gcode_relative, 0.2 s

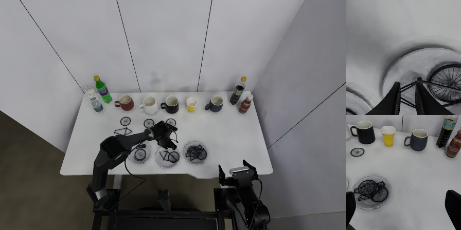R 102 -285 273, 88 12 -47, 17 -98 8, 100. L 271 14 55, 1 -1 -100, -49 -87 1, 15. Camera -122 -43 1077, 51 1 -86, 1 -100 -1

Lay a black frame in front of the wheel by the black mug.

T2 G91 G1 X-10.7 Y1.1 Z-2.1 A0.2 B0.9 C1.1 S14.3
